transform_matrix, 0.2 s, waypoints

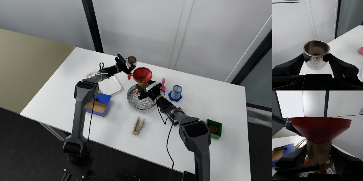R 451 107 183, 56 83 1, 83 -56 0, 64. L 645 256 112, 85 -44 -29, -51 -84 -21, 73. Camera -109 -50 928, 55 19 -82, 33 -95 -1
right matrix: -0.007 0.828 0.561 0.451 -0.010 -0.561 0.827 0.107 1.000 0.000 0.013 0.183; gripper: 0.064
left matrix: 0.150 -0.508 0.848 0.645 -0.322 -0.836 -0.444 0.256 0.935 -0.207 -0.289 0.112; gripper: 0.073

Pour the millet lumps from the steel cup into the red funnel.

right matrix: -0.003 0.827 0.562 0.450 -0.014 -0.562 0.827 0.107 1.000 -0.005 0.013 0.185; gripper: 0.052
left matrix: 0.165 -0.563 0.810 0.639 -0.225 -0.821 -0.525 0.250 0.960 -0.095 -0.262 0.096; gripper: 0.063
